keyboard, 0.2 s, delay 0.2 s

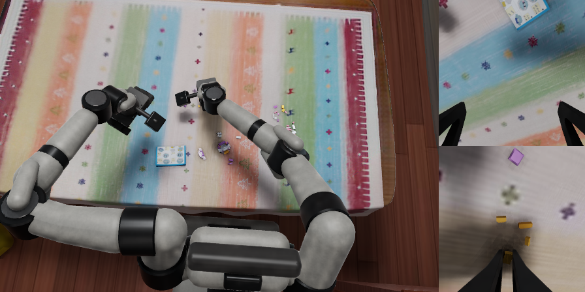R -36 1204 532, -4 99 13, -21 -13 97, 9. L -246 1037 406, 0 100 0, -53 0 -85, 89. Camera 1221, 0 96 29, 100 0 0

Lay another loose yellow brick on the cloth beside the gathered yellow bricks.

R> r1 z15
